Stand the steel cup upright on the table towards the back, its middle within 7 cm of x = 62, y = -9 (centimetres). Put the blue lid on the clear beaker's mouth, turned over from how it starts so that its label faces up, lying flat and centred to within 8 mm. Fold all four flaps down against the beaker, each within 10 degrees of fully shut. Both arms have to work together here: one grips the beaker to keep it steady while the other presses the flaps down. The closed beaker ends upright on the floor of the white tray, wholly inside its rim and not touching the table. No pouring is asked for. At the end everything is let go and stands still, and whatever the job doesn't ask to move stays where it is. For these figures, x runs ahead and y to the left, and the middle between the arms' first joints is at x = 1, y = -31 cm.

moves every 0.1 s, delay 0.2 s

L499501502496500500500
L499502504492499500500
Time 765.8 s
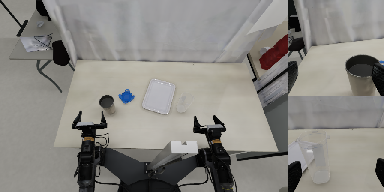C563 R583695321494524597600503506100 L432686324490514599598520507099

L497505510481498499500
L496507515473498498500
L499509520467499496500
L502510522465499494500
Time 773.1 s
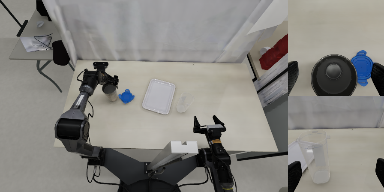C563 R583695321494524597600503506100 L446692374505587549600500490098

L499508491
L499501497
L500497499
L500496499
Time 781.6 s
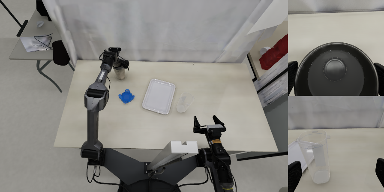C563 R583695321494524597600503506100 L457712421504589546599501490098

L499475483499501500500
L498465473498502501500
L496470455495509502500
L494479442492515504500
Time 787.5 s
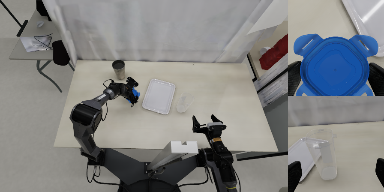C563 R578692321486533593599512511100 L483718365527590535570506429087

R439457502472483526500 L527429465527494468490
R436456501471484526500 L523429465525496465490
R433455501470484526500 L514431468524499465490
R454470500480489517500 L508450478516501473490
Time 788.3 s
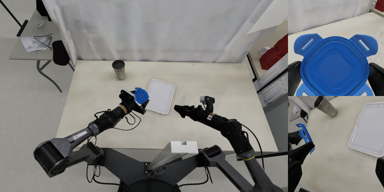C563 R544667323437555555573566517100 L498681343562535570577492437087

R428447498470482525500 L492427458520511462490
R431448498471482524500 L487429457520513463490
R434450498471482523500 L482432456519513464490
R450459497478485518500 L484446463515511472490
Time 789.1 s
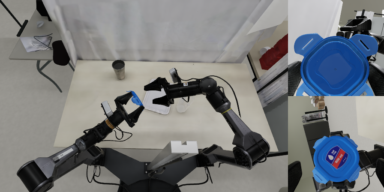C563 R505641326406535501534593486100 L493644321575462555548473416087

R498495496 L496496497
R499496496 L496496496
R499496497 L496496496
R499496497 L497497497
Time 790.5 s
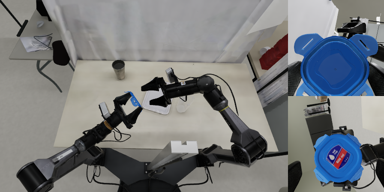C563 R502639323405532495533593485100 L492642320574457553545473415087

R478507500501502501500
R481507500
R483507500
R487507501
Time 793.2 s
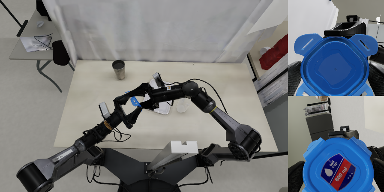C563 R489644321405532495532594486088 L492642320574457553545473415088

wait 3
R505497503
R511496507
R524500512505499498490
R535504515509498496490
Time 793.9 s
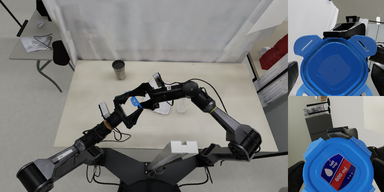C563 R490644321405532496533593485088 L492642320574457553545473415098

R544520512518496490490
R548536508526494484490
R552551506531492479490 L502502500500500501500
R555557507533490476490 L504503501499500502500
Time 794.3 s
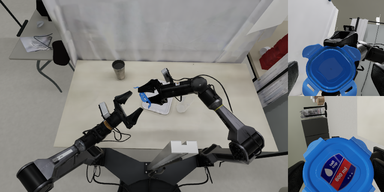C563 R501647327408538499538592496088 L492642320573457552545473415098

R558555507534489475490 L518514509499502508500
R560551506534488474490 L533524517498504513500
R562545505533488473490 L550538526498507518500
R564541504532487473490 L560544529500510521500
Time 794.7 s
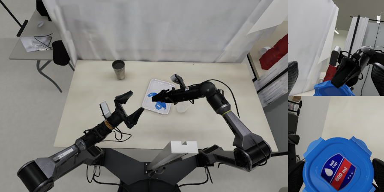C563 R519664330420559509559575532088 L494644321575460552545473415098

R568538505530486472490 L562551530501511521500
R572536507528486471490 L561556530502512521500
R576534506523485471490 L556560529503512519500
R578533504517484470490 L552564528503512518500
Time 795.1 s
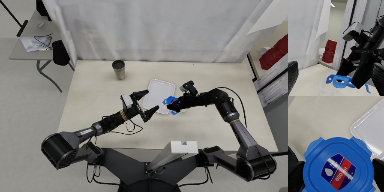C563 R540677332438575522569539561088 L514662331588482545541480411098

R562526500510487476490 L547569525503512517500
R545519496505489483490 L544572523503512516500
R523511494501493491490 L540575521504513514500
R510506494500496496490 L538576520504513512500
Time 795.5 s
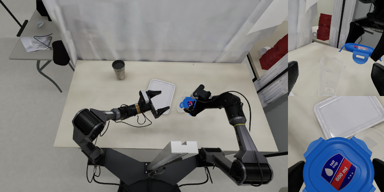C563 R563686334458585530565505576088 L531685340595502532532488406098

R503504494 L535575518505513510500
R501503495 L533573516505512508500
R500503495 L525556511505510505500
R500503495 L518540508504507503500
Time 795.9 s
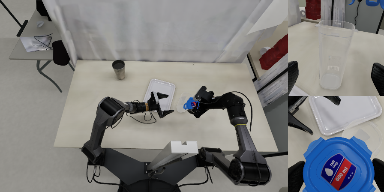C563 R567687334461587530562501578088 L543712347597515519520494402098

R500502496 L510519504503504502500
R500501497 L506506502503502500500
L503499501
L502498501
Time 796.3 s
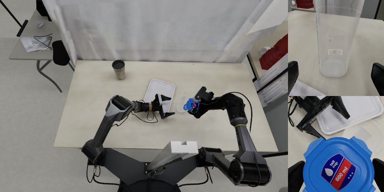C563 R567688333461587529562501579088 L548726349597519513514497401098

L502498501
L502498501
L502498501
hold
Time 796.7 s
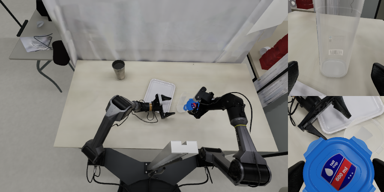C563 R567688333461587529562502579088 L548726349597519513513498401098

hold
hold
hold
R499501507 L504502500
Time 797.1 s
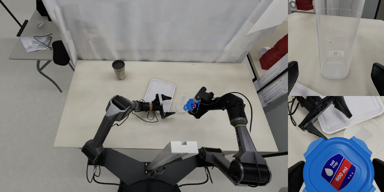C563 R567688333461587529562501579088 L548725349598518512513499401098

R498501513 L508504501
R495502531 L518507501
R493502547 L526509501499501501500
R492504553 L530509502
R492507551 L530507504
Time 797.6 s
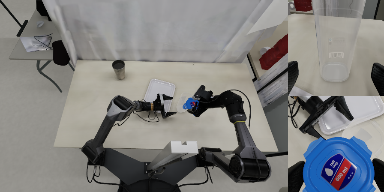C563 R566689337461588527561503579088 L552726350598517511511500401098

R494511535 L528506505
R496515523 L527505505498498501500
R497516513 L520504505498498501500
R496519508 L514504504498498501500
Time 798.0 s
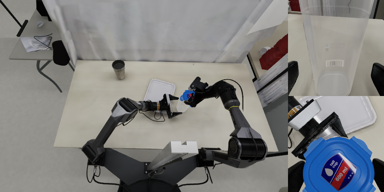C563 R565693350461588527561502579088 L562728350598517510510501400098

R495517505 L507503503498498502500
R495513504 L504503503498498502500
R496507505 L502502502498498501500
R496504504 L501502501
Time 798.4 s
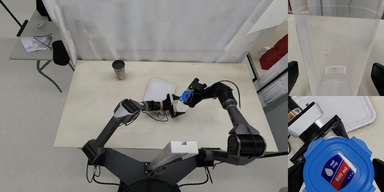C563 R565698351462588528562502579088 L566729351598518510510501400098

R496502504 L501502501
R496501504 L501502501
R496501504
R496501504
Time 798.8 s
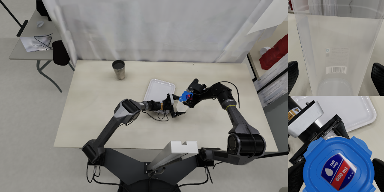C563 R565699351462588528561501579088 L566729351598518510510500401098

R497501503
R498500502
hold
hold
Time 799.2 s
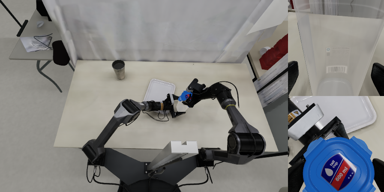C563 R564700352461588529562501579088 L566729351598518511512499401098

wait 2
R500501500
R499502501
R499505501499500500490
R498507501
R499507500
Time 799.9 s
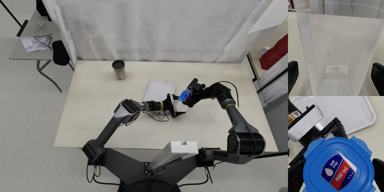C563 R564700352461588529562501579088 L566729351598518511512499401098

R499506500
R500503500
hold
R500501500500500500514
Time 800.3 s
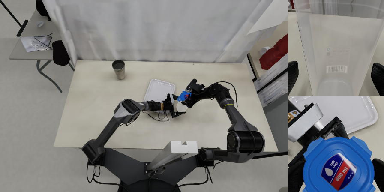C563 R564702353461588528562502578088 L566729351598518511512499401098

R500501500500500500513
R500501500500500500509
hold
hold
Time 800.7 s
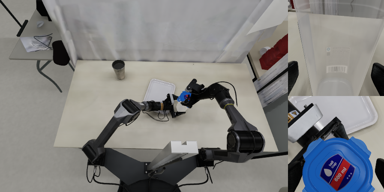C563 R564702353461588529562502578099 L566729351598518511512499401098

hold
R500497499 L500500500500500500460
R501495500 L500499500500500500460
R502491499500494496500 L500500500500500500467
R504487499501489492500 L500500500500500500486
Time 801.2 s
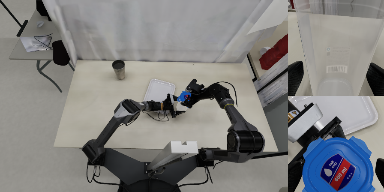C563 R564702353461588528562502578099 L566729351598518511512499401075

R507487498501479484500 L500499500500500500488
R510491497501472478500 L500499500500500500488
R513495496501467474500 L500500500500500500488
R515496496502466473500
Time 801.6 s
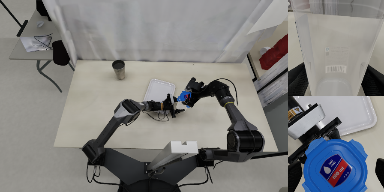C563 R564699353465590525551495586099 L566729351598518511512499401065

R515496497502467473500
R516496498502467473500
R515497498501474478500
R512497499500481483500
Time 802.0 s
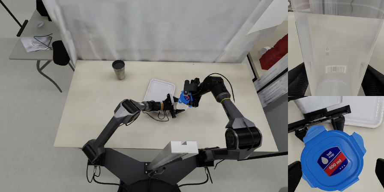C563 R567698352482597518513484598099 L566729351598519511512499401065

R508497499500490490500
R506496500500496494500
R505496500500499497500
R504496500
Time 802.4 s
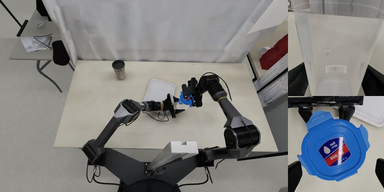C563 R569698352494598517490483598099 L566729351598519511512499401065

R504497500
R504497500
R503497500
R502498500
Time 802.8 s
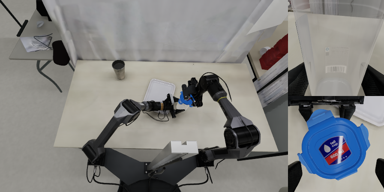C563 R569698352495599516489483598099 L566729351598519511512499401065

hold
hold
hold
hold
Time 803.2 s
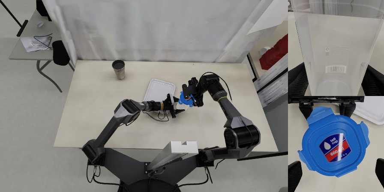C563 R570697352496599516489483598099 L566729351598519511512499401065

R500498500
R500496500
R498495500499504504500
R496494499498507507500
R492497498497514513500
R489499498495520519500
R487501498495522522500
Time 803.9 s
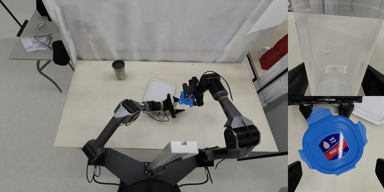C563 R570696352494599516492484598099 L566729351598519511512499401065

R486502497494523522500
R488503497495518518500
R491502498496514514500
R494502500499508509500
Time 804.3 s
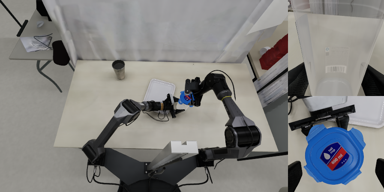C563 R566696351477597513517491598099 L566729351598519511512499401065

R496503501500505505500
R498507502501503503500
R499510502501503502500
R499512502501503502500
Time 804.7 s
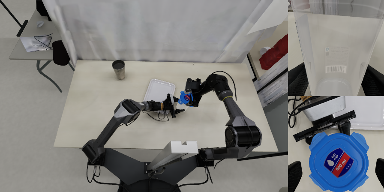C563 R565696351471595512525495597099 L566729351598519511512499401065

R499513502501502502500
R498511502
R498509502
R499507502
